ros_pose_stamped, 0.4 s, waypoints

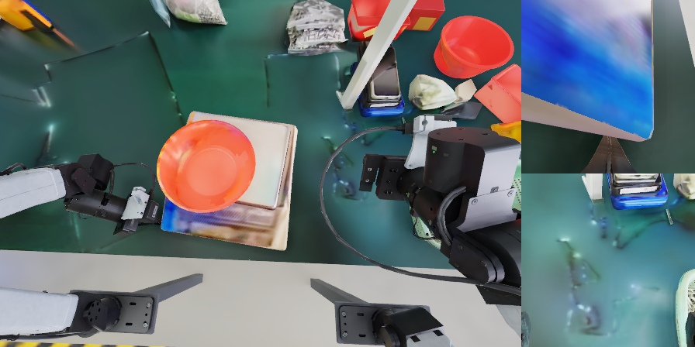R 310 -276 206, 68 -9 -73, -5 -100 8, 98. L 206 226 14, -16 -69 -70, -98 2 20, 0. Camera 141 -40 617, 32 3 -95, 4 -100 -2
right_pose: {position: {x: 0.3100, y: -0.2755, z: 0.2059}, orientation: {x: 0.929, y: -0.008, z: 0.367, w: 0.046}}
right_gripper: {position: 0.0977}
left_pose: {position: {x: 0.2060, y: 0.2263, z: 0.0143}, orientation: {x: 0.673, y: -0.632, z: 0.195, w: 0.331}}
left_gripper: {position: 0.0000}

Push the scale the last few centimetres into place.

right_pose: {position: {x: 0.3101, y: -0.2755, z: 0.2060}, orientation: {x: 0.929, y: -0.006, z: 0.368, w: 0.043}}
right_gripper: {position: 0.0980}
left_pose: {position: {x: 0.2035, y: 0.1936, z: 0.0374}, orientation: {x: 0.667, y: -0.611, z: 0.216, w: 0.368}}
